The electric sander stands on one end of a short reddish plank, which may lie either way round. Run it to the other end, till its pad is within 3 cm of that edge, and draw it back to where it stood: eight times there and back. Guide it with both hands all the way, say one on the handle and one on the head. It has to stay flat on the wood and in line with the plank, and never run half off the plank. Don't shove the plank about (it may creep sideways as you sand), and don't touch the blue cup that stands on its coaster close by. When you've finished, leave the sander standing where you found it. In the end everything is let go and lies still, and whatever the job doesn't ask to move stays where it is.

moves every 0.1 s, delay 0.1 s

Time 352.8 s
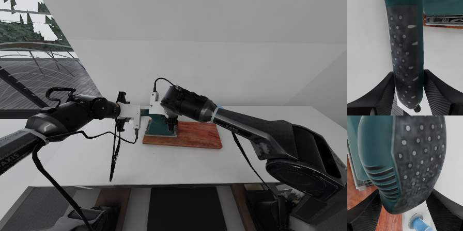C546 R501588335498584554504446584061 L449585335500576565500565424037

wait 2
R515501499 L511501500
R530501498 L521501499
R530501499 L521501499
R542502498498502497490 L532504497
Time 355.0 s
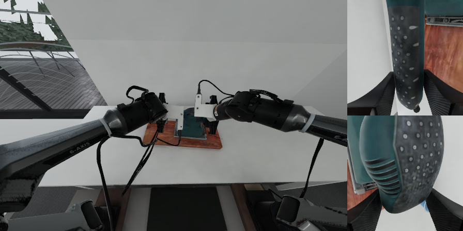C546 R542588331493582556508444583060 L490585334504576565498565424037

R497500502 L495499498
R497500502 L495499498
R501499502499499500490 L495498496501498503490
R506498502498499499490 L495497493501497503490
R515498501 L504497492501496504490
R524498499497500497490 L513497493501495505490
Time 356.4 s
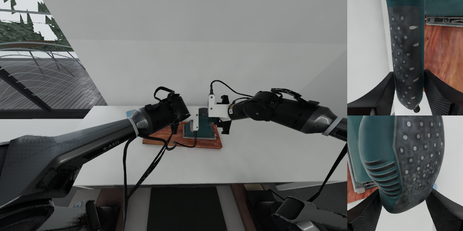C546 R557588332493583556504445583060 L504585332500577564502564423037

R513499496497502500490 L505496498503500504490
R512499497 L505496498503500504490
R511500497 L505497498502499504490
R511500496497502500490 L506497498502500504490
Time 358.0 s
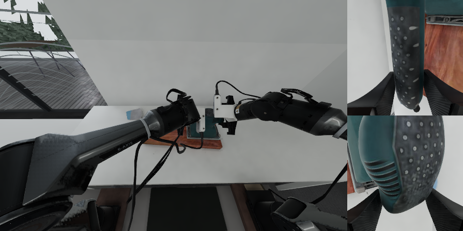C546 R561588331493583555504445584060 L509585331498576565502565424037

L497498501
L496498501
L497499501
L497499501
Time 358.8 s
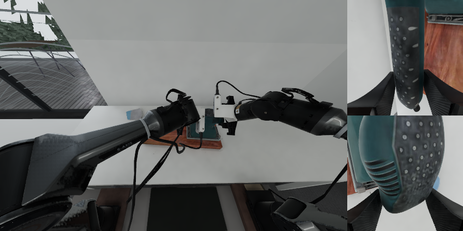C546 R560588330493584554507447584060 L507584331499575566499566425037

R468500505500500498490 L456498503
R477500506501500497490 L464499503
R476500508501499496490 L463499503
R473501508502499495490 L461500503
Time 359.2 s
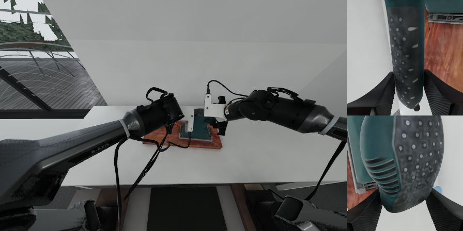C546 R549587329491585553509448585060 L496584332498575566497566425037

R473501508502499495490 L461500503
R471500509502499495490 L458499503
R469500509502498494490 L457500502499497498490
R472500509502499494490 L459500502499498497490
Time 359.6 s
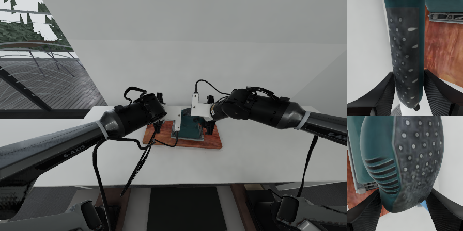C546 R535588330491585552509449585060 L483584333497575566497566425037

R472500509502499494490 L459500502499498497490
R471500509503499493490 L459500503499498497490
R474500510503499493490 L462501503500498496490
R474500510503499493490 L462500503500499496490
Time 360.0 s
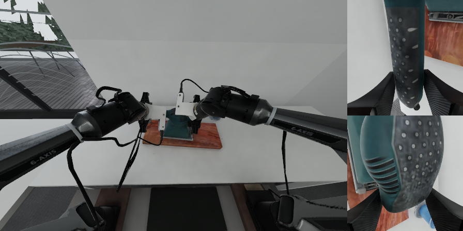C546 R520588331491585552509449585060 L468584334496575566496565424037

R475500510503499493490 L463501503500499495490
R478500511503499493490 L467500504500499495490
R484500511504499493490 L472500504500499495490
R490500511504499492490 L479500504500499494490
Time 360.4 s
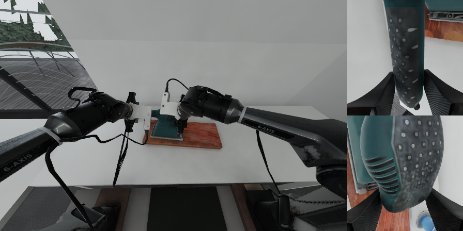C546 R507588331490585551509449586060 L455584334495576565496565424037

R494500511504499492490 L484500504500499494490
R498500512504499492490 L488500504500499494490
R503500512504499492490 L493500504501499494490
R505500511504498492490 L497500504501499494490
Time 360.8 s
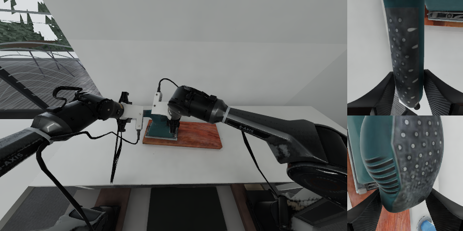C546 R501588331491585551509450586060 L449584334496576564496564423037

R506501511504498493490 L500501504501499494490
R506502512504498493490 L501502504501499494490
R504502512504498493490 L502502504501499494490
R503502512504498493490 L502503504501499494490
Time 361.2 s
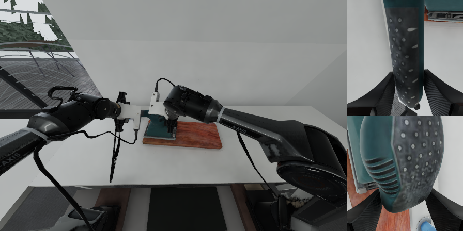C546 R499588331492586551509450586060 L447584334495577564496564423037

R504502511504498494490 L504503504501500494490
R506502511505498494490 L506503504501500494490
R507502511505498494490 L507503504501500494490
R507502511504498495490 L507503504501500494490
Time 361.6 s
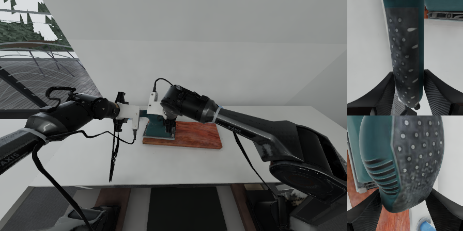C546 R498588332493586551509449586060 L446585334495576564497564423037

R507502511504498495490 L507503504501500494490
R508502511505498495490 L507503504501500494490
R507502510504498495490 L507503504501500494490
R507502510504498495490 L507502504501499494490
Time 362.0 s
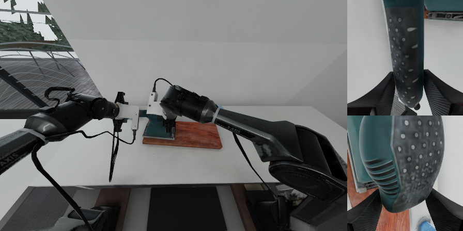C546 R498588332494585552509449585060 L446585334497576565497565424037

R507502508503498496490 L506502503501499495490
R507502508502498496490 L506502503500499495490
R507502507502498496490 L506502503500499496490
R506501506502498496490 L505501502500499497490
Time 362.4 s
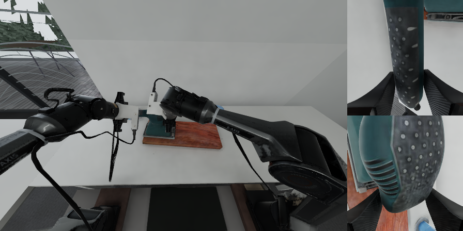C546 R498588333494585553508447585060 L446585335498576565497565424037

R505501505501498497490 L505501502500499497490
R505501503501499497490 L504501501
R503501501 L503501500
R503501500 L502501500
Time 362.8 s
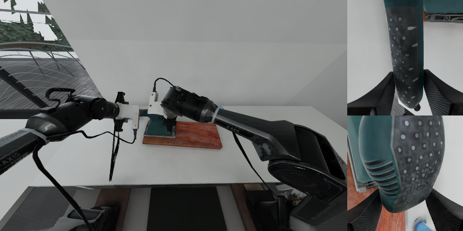C546 R499588334494584554507446584060 L447585335498575566498566425037

R503501500 L502501500
R503501500 L502501500
R502501500 L502501500
R502501500 L502500500
R502501500 L502501500
R502501500 L502501500
R502501500
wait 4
R500501499499499499523 L500500500500499500521
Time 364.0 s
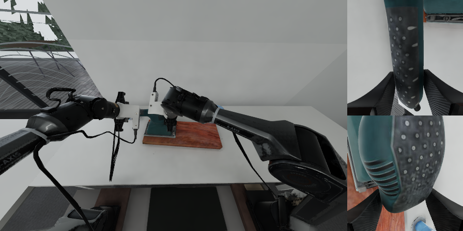C546 R499588334495584554506446584060 L447585335499575566499566425037

R500501499499499499523 L500500500500499500521
R500500499499501501518 L500501499499499500517
R492500492496508510500 L491507495496498501500
R489499490496508512500 L491508495496498501500
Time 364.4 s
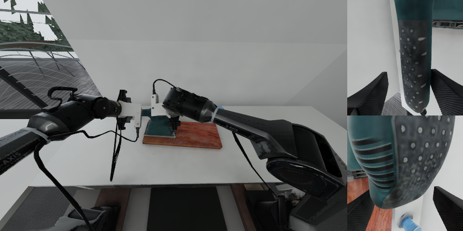C546 R503589337499582557493443582082 L450583337501573568499568427057

R490499491497507511500 L492507495496498502500
R492498493498506509500 L494507495496499501500
R495491491498503509510 L495500491495499501536
R497484489497500509510 L496493488494500501536
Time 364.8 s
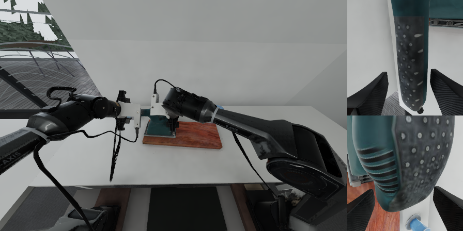C546 R501590335497584554502446584087 L448584335500575566499566425071

R500474485496497510505 L499481483491500501521
R503467482495495512500 L500471479490500500500
R508465482495493512500 L500465476489500500500
R513465483494494511500 L501464476488500500500
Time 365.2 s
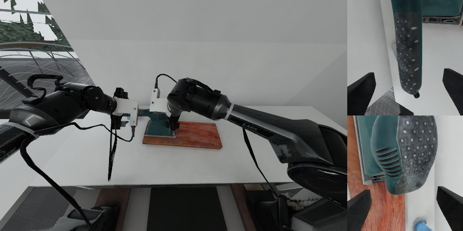C546 R502580329485586549504451587091 L448576331499582558499558418091

R512472487495495509500 L500471480490501500500
R509480490496496507500 L500479484491501500500
R504491494497498504500 L500492489494501500500
R501499498498499503500 L501500493495500500500
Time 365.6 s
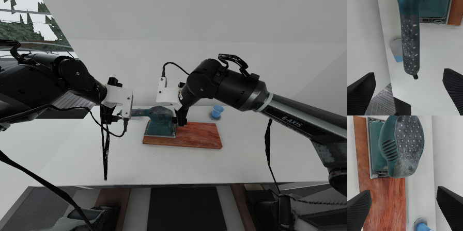C546 R505571326476586545503455589091 L448566326499586552499552414091

R499502499 L501504496496500500500
R499502500 L501504498
R497500501 L501504498
R497500501 L501505498
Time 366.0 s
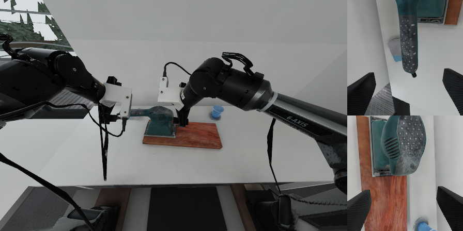C546 R506572325476587544504456590091 L448566326499586551499551414091

R497500501 L501504498
R497499501 L500502499
R498499501
hold
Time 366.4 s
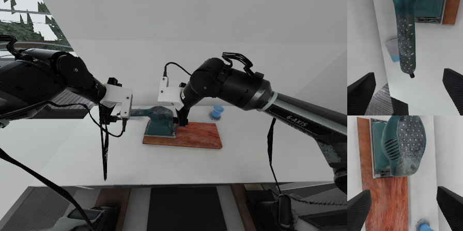C546 R505572325475587543504456590091 L447567325499587549499549413091

hold
hold
hold
hold
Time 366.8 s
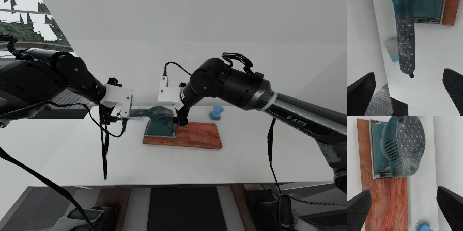C546 R505571325475586544505456590091 L448567325499587549499549413091

hold
hold
hold
hold
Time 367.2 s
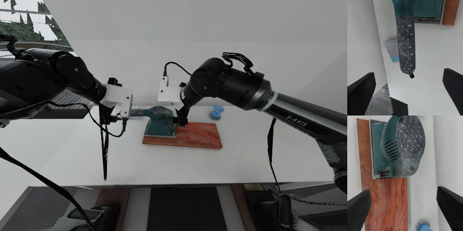C546 R505571325475586544505456590091 L448567325499587549499549413091

hold
hold
hold
hold
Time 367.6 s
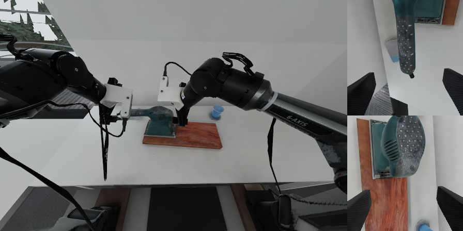C546 R505571325475586544505456590091 L448567325499587549499549413091

hold
hold
hold
hold
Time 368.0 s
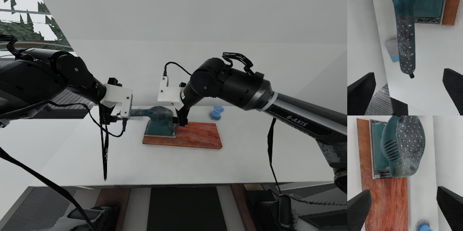C546 R505571325475586544505456590091 L448567325499587549499549413091

done
